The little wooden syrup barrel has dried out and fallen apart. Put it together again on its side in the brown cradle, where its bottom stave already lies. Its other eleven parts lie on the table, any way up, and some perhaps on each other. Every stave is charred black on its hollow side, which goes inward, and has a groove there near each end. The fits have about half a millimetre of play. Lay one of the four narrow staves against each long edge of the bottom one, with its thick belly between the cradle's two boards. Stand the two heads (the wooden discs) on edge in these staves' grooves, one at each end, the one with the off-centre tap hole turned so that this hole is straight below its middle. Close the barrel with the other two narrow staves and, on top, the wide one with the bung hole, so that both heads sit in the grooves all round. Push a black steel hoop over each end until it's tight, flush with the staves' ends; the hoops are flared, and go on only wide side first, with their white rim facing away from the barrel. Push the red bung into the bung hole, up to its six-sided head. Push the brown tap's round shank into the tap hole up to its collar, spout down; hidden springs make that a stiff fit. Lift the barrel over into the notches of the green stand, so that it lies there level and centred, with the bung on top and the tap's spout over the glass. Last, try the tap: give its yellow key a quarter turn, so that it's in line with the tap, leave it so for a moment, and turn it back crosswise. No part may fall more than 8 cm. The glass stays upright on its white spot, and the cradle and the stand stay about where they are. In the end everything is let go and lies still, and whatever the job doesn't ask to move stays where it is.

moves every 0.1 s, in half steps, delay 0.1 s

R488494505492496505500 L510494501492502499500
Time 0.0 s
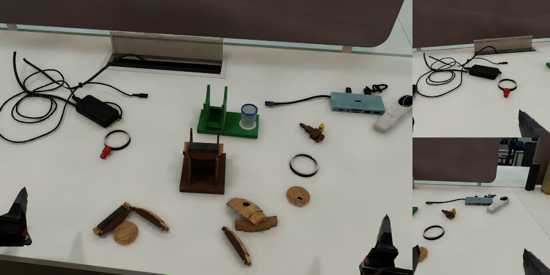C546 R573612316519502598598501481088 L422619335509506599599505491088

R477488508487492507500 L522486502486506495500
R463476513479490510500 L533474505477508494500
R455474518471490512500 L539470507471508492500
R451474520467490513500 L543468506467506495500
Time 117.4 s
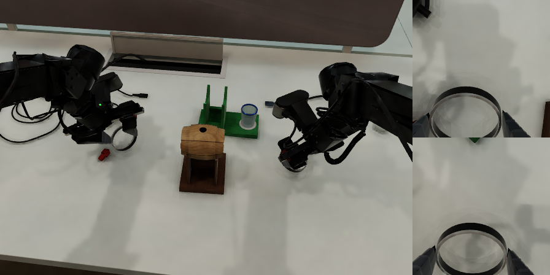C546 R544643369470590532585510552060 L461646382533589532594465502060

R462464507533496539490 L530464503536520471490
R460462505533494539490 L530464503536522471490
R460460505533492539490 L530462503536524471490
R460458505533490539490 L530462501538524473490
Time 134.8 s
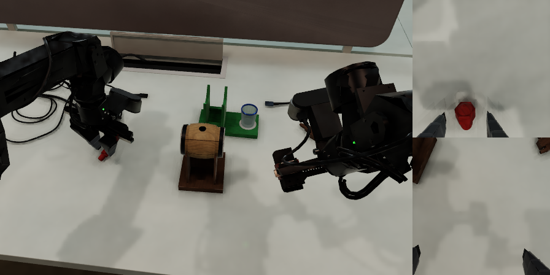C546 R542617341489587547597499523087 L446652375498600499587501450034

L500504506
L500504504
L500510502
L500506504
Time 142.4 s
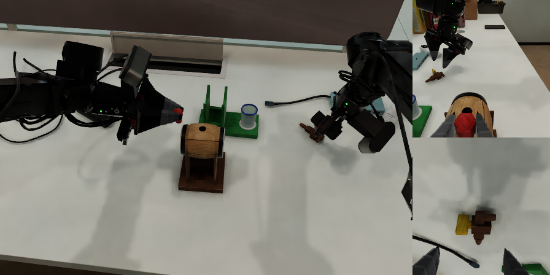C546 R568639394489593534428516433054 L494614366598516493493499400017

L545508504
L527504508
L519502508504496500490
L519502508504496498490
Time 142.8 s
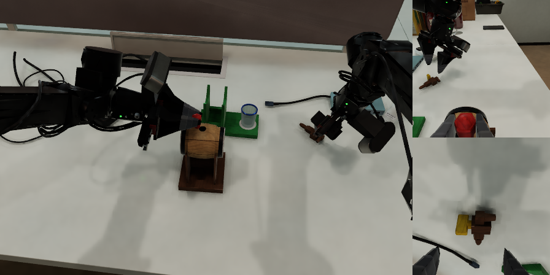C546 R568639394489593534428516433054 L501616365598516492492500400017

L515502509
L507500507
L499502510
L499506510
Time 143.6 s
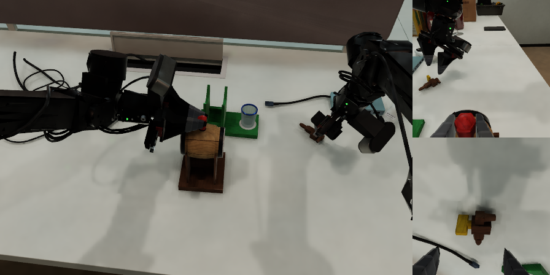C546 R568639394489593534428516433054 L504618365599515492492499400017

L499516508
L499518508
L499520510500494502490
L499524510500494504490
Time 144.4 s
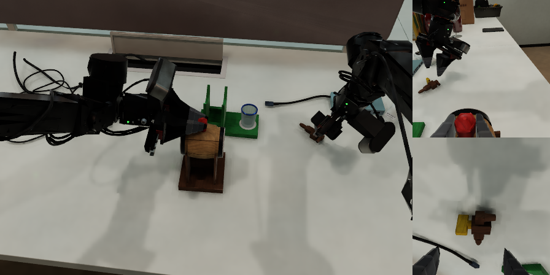C546 R568639394489593534428516433054 L504619365599513491490503401017

L499526510493492507490
L497526510495492508490
L497526510495492508490
L499526510493492509490
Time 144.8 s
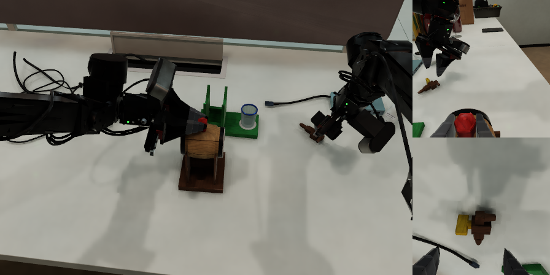C546 R568639394489593534428516433054 L504619365599513490490503401017

L497526510493492507490
L497518510495490506490
L495510510497490506490
L495502510497490506490
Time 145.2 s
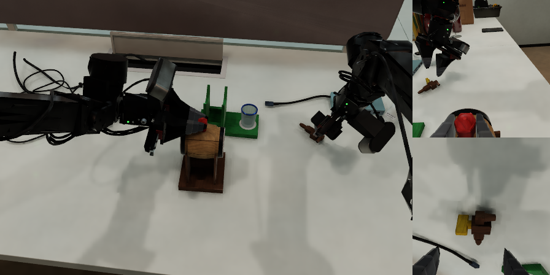C546 R568639394489593534428516433054 L504619365599513491490503401017

L493492509497492506490
L493484507498494504490
L493480507
L495480506
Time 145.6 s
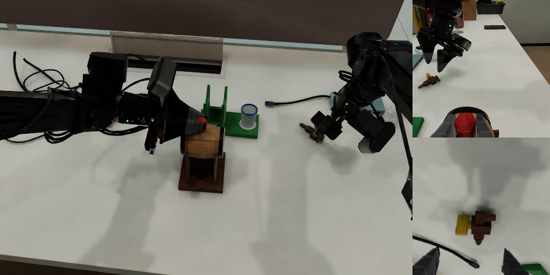C546 R568639394489593534428516433054 L504619365599515492493499400017

L499482506506498500490
L499484506508498497490
L499488506508498497490
L499492506506498498490
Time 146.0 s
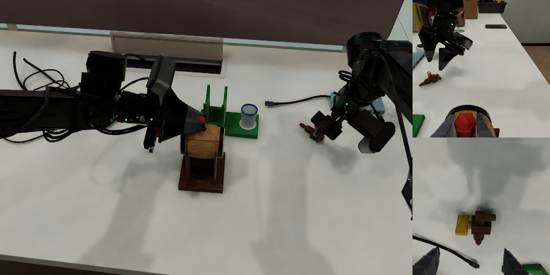C546 R568639394489593534428516433054 L503618365598516493493498400017

L499498506502498500490
L500502506
L500508506
L499512506
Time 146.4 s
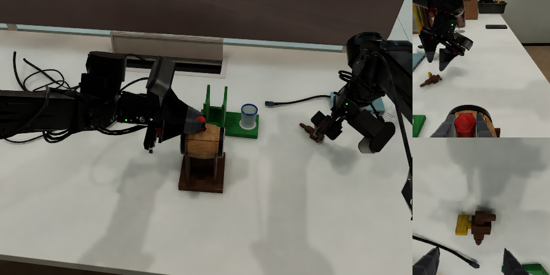C546 R568639394489593534428516433054 L503618366599515493493499400017

L499518506
L499520506
L500522506
L500526506496496504490
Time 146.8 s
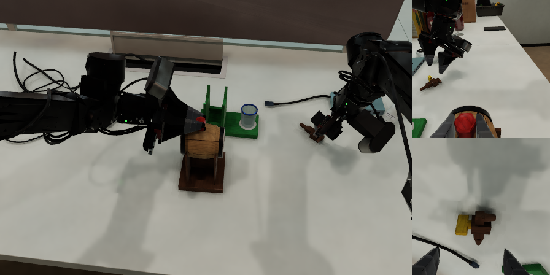C546 R568639394489593534428516433054 L503618365599513492492502400017

L499526508494494504490
L501526508495494506490
L501526508493492507490
L501526508493492509490
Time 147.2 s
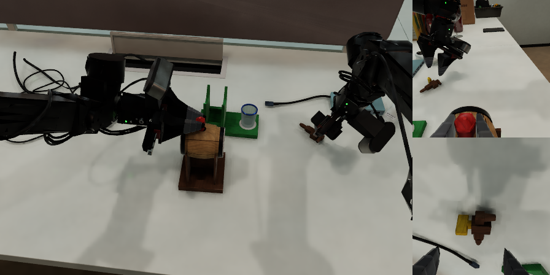C546 R568639394489593534428516433054 L503618365599512491491503400017

L501526508495492508490
L501526508493492509490
L501526508493492507490
L501526508493492507490
L500518506495492506490
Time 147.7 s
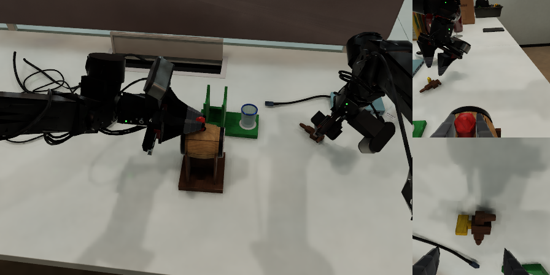C546 R568639394489593534428516433054 L503618365599512491491503400017

L502512506495492506490
L502502504497492506490
L502492502497492506490
L502486500498494504490
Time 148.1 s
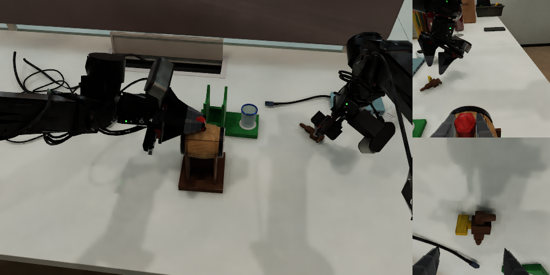C546 R568639394489593534428516433054 L503618365599514493492502400017

L502480500
L502482500
L500482500
L500484502
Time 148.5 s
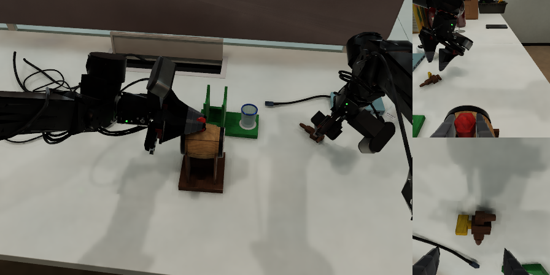C546 R568639394489593534428516433054 L503619365599516494494499400017

L500488502
L502492504504500500490
L502496504
L502502504502500500490
L502506504
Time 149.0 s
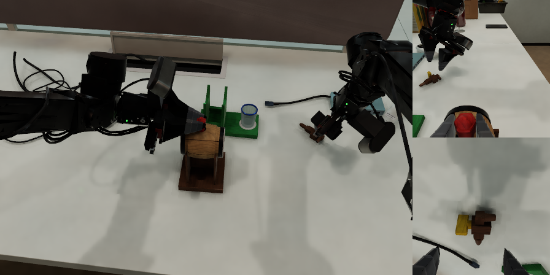C546 R568639394489593534428516433054 L503619365599516494494499400017

L502512504
L500518504
L500518506
L500522506
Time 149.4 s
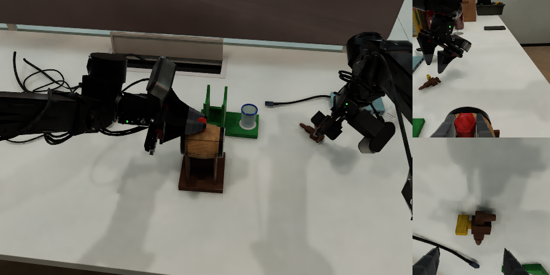C546 R568639394489593534428516433054 L504619365599514492492501400017

L500526506496496504490
L500526506496494504490
L500524506495494506490
L500524506495492506490
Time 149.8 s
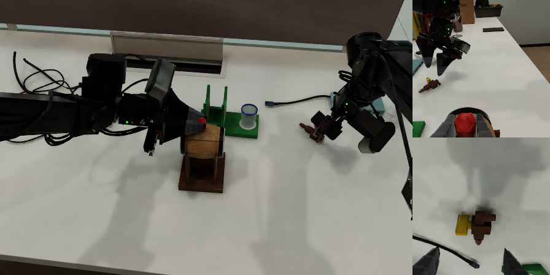C546 R568639394489593534428516433054 L504619365599513491491503400017

L500526506493492507490
L501524508495492506490
L500524506493492509490
L501526508493492509490
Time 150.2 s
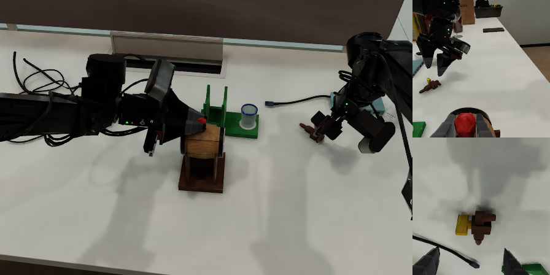C546 R568639394489593534428516433054 L504619365599512491491504400017

L501526508493492509490
L501518508495492506490
L499512510495492506490
L499500510497492506490
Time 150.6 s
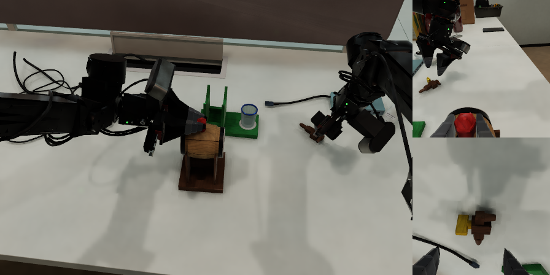C546 R568639394489593534428516433054 L504619365599513491491503400017

L499490512497492506490
L499486512498494504490
L499480510504494502490
L499480508506496500490
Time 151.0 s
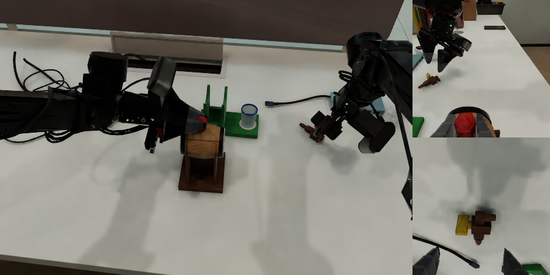C546 R568639394489593534428516433054 L504619365599515492492499400017

L499480506506498500490
L498484504
L499488506
L499492506506498498490
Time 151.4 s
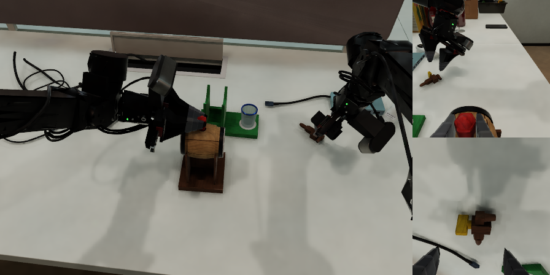C546 R568639394489593534428516433054 L504618366598516493494498400017

L500496506504498500490
L500502506
L500506506502500500490
L500508506
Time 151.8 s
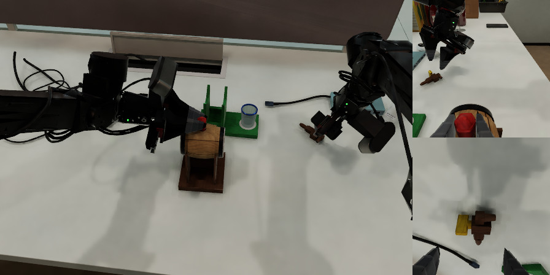C546 R568639394489593534428516433054 L504619366598516494494498400017

L500506504
L498500504506500498490
L498500504506500498490
L498502504
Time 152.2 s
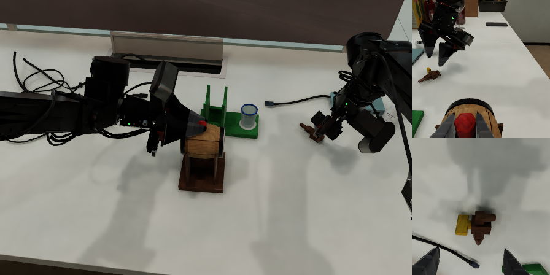C546 R568639394489593534428516433054 L504622366598516493493497400017

L498500504
L498500504
L498500504
L498500504
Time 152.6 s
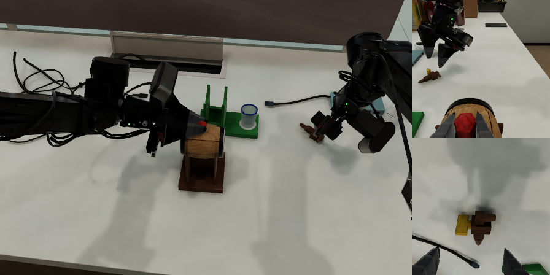C546 R568639394489593534428516433054 L504622366598516493493498400017

L500500504
hold
hold
L498500504
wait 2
R496510504 L500500502502498500514
R495520508 L500500502502498500513
R495532514 L494494502500498500510
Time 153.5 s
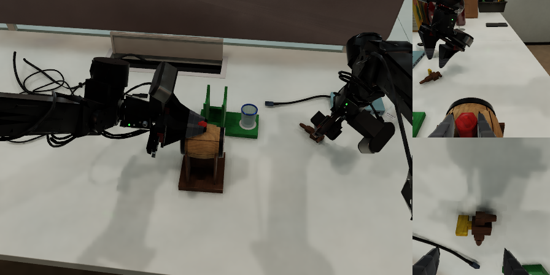C546 R568640394489593534427516433054 L504622367599516494494500400024

R494538519 L488490497
R494536519 L476480496
R495532516 L463470495498500500500
R497522512 L459462489494496504500
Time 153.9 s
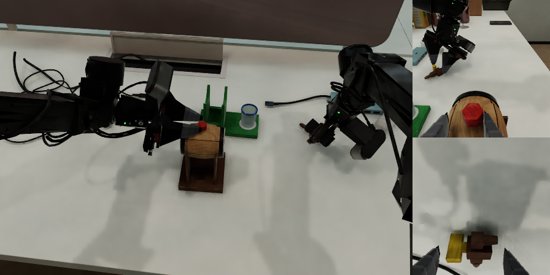C546 R567648397488594533427515433054 L500622368598517497497498400029

R499516510 L458464481491492509500
R499508506 L460474479487484513500
R498508502 L462484479483480517500
R500508500 L464486479481476518500
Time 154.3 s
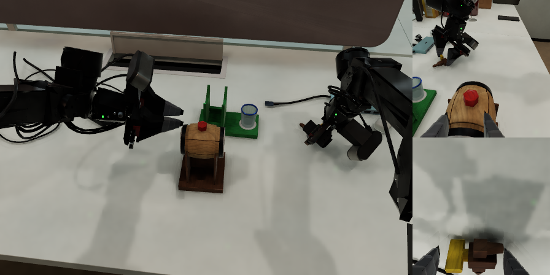C546 R567650398488593535427516433054 L492617366597525505507492401029

R500508500 L464488479480474520500
R500508500 L464488479480474520500
R500508498 L464488479480474520500
R500508498500500498474 L462490479480474520540
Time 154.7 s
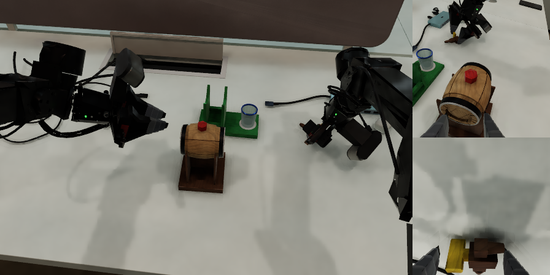C546 R567650399488593535427516433054 L484616363590540518526484405029

R500508498500500498474 L462490479480472520540
R504506498500502496486 L462492477482472520540
R506506498498502498490 L462494477482472520526
R506504498498502496490 L464500477482474520513
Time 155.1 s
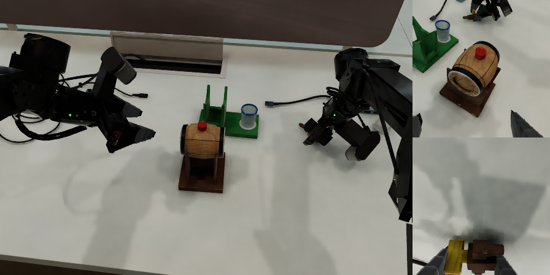C546 R566650399488593535427516433038 L476615360578556528546479414079

R506504498498500498490 L464504477482474520500
R506506498 L464506477484472521500
R504506496 L464506477486470521500
R502504498 L464508477486470521500
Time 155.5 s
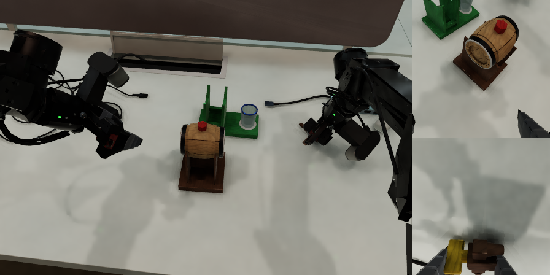C546 R566650399488593535427516433038 L469617357564569534562480424087

R502504498 L462510477486470521500
R502504498 L460510477490470521500
R502504498 L464508479492472519500
R502504498 L477504484495480512500
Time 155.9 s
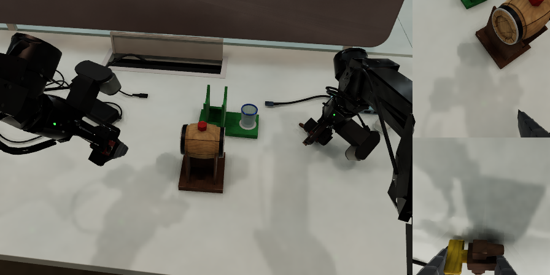C546 R566650399488593535427516433038 L460619353542581540580488441087

R502504498 L483502487495484510500
R502504498 L483500487497486508500
R502504498 L485500487499486508500
R502504498 L489498489499488506500
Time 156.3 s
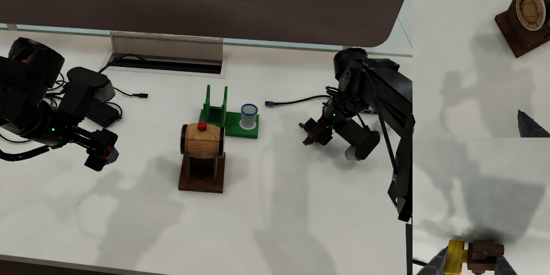C546 R566650399488593535427516433038 L455621351530586542587494450087

R502504498 L493498493498492504500
R502504498 L493498493498492504500
R502504498 L491498493500492504500
R502504498 L491496491500490504500
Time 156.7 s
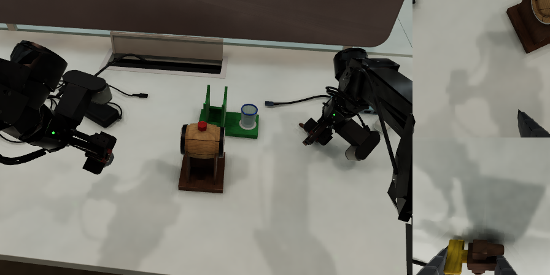C546 R566650399488593535427516433038 L453622350522588543590499455087

R502504498 L493496493500492502500
R502504498 L500498494
R502504498 L502498496
R502504498 L504496496
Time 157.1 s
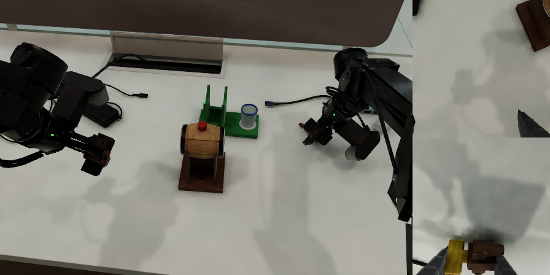C546 R566650399488593535427516433038 L451622349518588544591502459087

R502504498 L506494496
R502504498 L506494498
R502504498 L506494498
R502504498 L504496498
R502504498 L504496498
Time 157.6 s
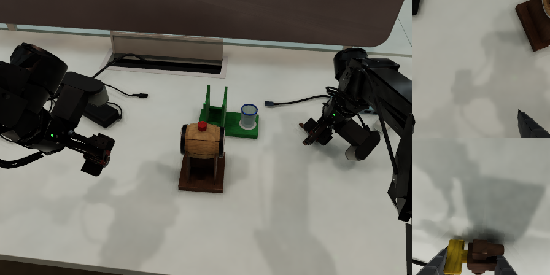C546 R566650399488593535427516433038 L451622349518588544591501459087

R502504498
R502504498
R502504498
R502504498
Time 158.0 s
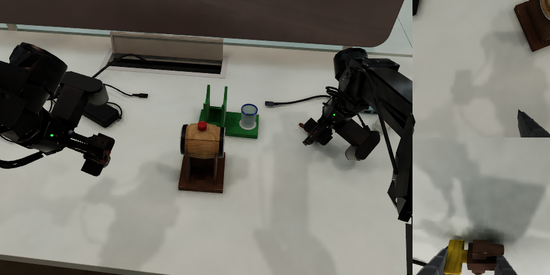C546 R566650399488593535427516433038 L451622348519588544591501459087

R502504498
R502492496 L508502505500508496460
R502480496 L517506511501514492460
R500462494502498498490 L530510520503524486460
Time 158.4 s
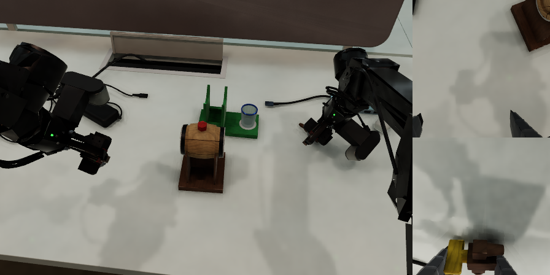C546 R566650399488593535427516433038 L452621348520588543591499458073

R494444495506496498490 L536514523504532482460
R482440496518488497490 L540516525508538477460
R471444492528482494490 L542516525510538477474
R463454495533476491490 L544514524512538477493
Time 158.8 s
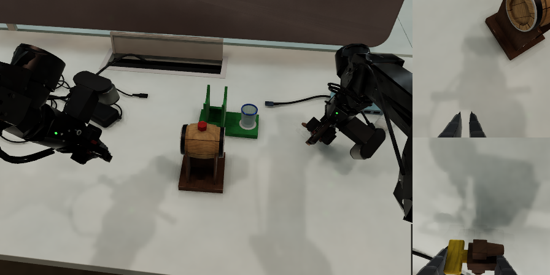C546 R566646395491593536430520431038 L459624352540583539580489441004

R462456497539474489490 L544512524514538477500
R462456497543474486490 L544512524516538477500
R460456499543474486490 L542512525518538476500
R460454499543474486490 L542510523518538476500
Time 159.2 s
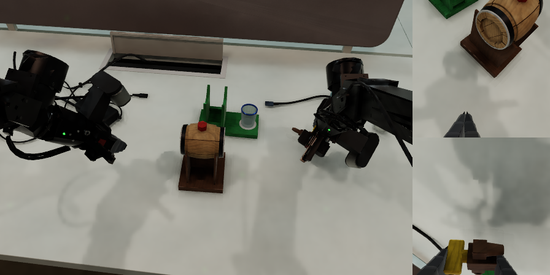C546 R559643390492586550443538427038 L467627357560572534563483424000

R460454497545474486490 L542508521520536476500
R460454497545476486490 L540508521522536476500
R458452498545476488490 L540506521524536476500
R457452496545478488490 L540506521524534476500
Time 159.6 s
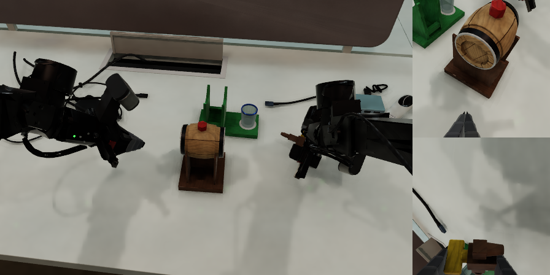C546 R552641386491574566458558430038 L474630361576559526543483411000

R457452494547478486490 L540504521526532474500
R457450494547478486490 L538502521526532474500
R455448494549480486490 L536502519526532476500
R455448492549482488490 L529500516524526480500
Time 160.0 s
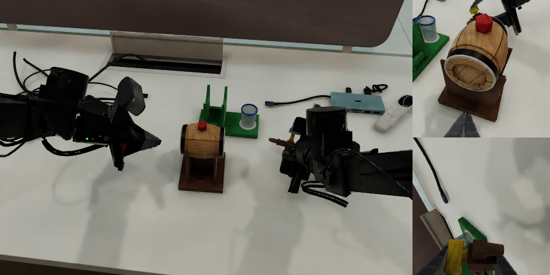C546 R544639381489559580473576440038 L482632365588544517523491403000

R453448490549482488490 L523500510521522482500
R455446488549482488490 L512498505513514489500
R455446486551484488490 L506496500507506493500
R452450484551486488490 L502496500
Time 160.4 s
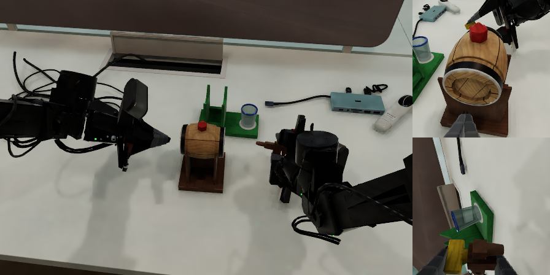C546 R536635377484539591486590459038 L485633368593535511513498401000

R452452482549488490490
R469454491536490495490
R473456492532492495490 L502500496
R473464490530492496490
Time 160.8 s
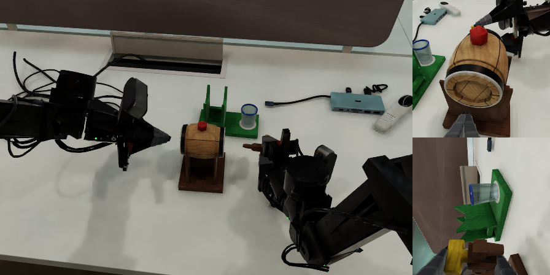C546 R530632373481521596493597477038 L485633368593534511512500401000

R469468487530492496490
R477468492522494498490
R479474494516494499490
R479476494514496499490
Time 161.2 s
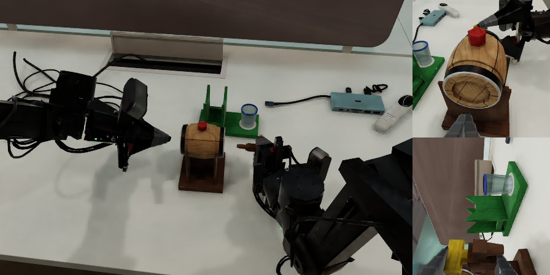C546 R526630370480509597497599490038 L486633368594534511512500401000

R479476494514496499490
R479476494514494501490
R480478496512494501490
R478480496510496501490
